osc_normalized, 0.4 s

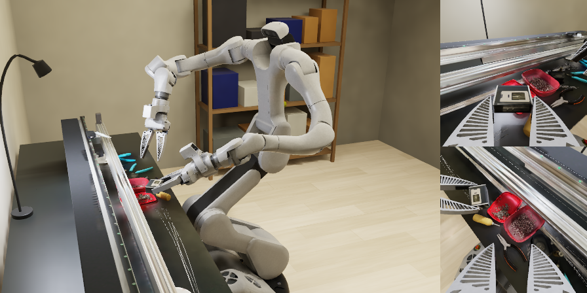R 315 -4 125, 33 27 -90, 64 -77 0, 68. L 353 189 82, 70 -54 -47, -61 -79 1, 78. Base. Camera 881 1705 818, -43 -83 -34, -89 46 0

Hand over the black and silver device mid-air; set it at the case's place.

[0.008, 0.320, 0.063, -0.046, 0.047, -0.081, -0.14, -0.115, -0.281, 0.031, -0.022, 0.007, -0.258, 0.38, 0.000, 0.000, 0.000]
